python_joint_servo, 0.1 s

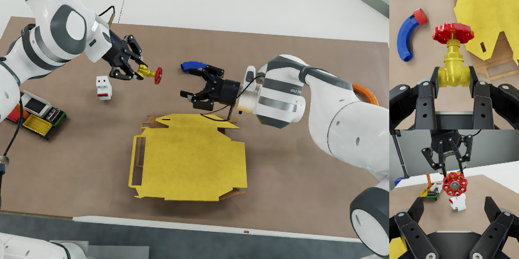R joints 30 10 -3 -126 121 117 -138, 517 55 219, 21 98 -1, 97 -21 -10, 87. L joints -9 -2 -5 -117 -38 119 113, 547 191 216, 2 -55 -84, -96 22 -17, 39. Camera 8 1 965, 43 2 -90, 7 -100 2
right.servo_j([0.515, 0.176, -0.050, -2.201, 2.117, 2.043, -2.413])
right.gripper.move(0.087)
left.servo_j([-0.149, -0.030, -0.091, -2.039, -0.658, 2.071, 1.966])
left.gripper.move(0.039)

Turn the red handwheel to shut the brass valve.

right.servo_j([0.528, 0.202, -0.040, -2.167, 2.151, 2.064, -2.428])
right.gripper.move(0.088)
left.servo_j([-0.147, -0.027, -0.090, -2.028, -0.682, 2.064, 1.979])
left.gripper.move(0.000)
